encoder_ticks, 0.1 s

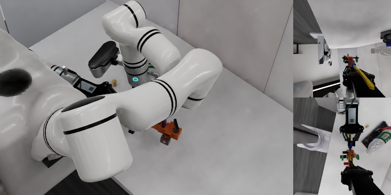R joints 76 106 -127 -84 -118 -102 155, 298 -49 154, 10 -10 -99, 96 28 7, 8. L joints -21 -95 165 44 163 -74 -18, 272 43 150, 28 -96 -4, 96 28 7, 7. Camera -194 -531 1012, 47 46 -75, 70 -71 0
2912,3249,603,1089,706,886,3815,8,1804,967,3920,2551,3898,1210,1843,7

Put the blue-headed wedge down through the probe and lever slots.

2912,3249,603,1089,706,886,3815,0,1804,967,3920,2550,3898,1209,1843,0
